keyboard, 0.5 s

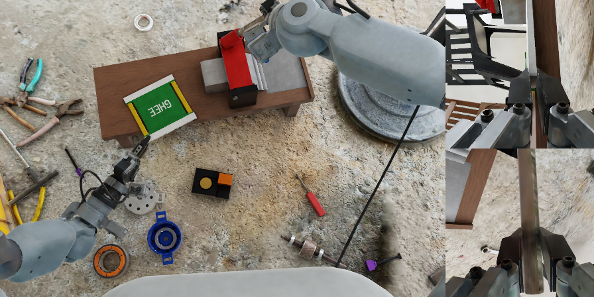R 104 872 584, -10 79 61, -58 -54 60, 15. L -188 1052 348, 54 0 84, 1 100 -1, 6. Camera 1197, 0 96 29, 100 0 0

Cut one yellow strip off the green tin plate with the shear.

R> x15 L> a15 f1 s4 e10 x6
